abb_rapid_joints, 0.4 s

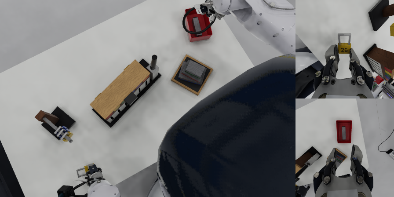R joints -27 -54 59 -82 -53 42 84, 529 -348 207, 32 -13 -94, -40 -92 -1, 42. L joints 11 -30 24 -114 -88 10 60, 309 270 59, 50 13 -86, 84 -34 43, 30. Camera 260 71 1023, 16 -10 -98, -54 -84 0
T_ROB_R: MoveAbsJ [-27.4,-54.1,59.3,-81.5,-52.7,41.5,83.5], vmax, fine, tool0;
T_ROB_R: g_MoveTo 42.3;
T_ROB_L: MoveAbsJ [11.1,-30.3,23.9,-114.4,-87.6,10.5,60.0], vmax, fine, tool0;
T_ROB_L: g_MoveTo 30.4;

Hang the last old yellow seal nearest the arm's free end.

T_ROB_R: g_MoveTo 42.0;
T_ROB_L: MoveAbsJ [14.1,-35.4,28.6,-113.0,-72.4,7.8,71.4], vmax, fine, tool0;
T_ROB_L: g_MoveTo 0.0;
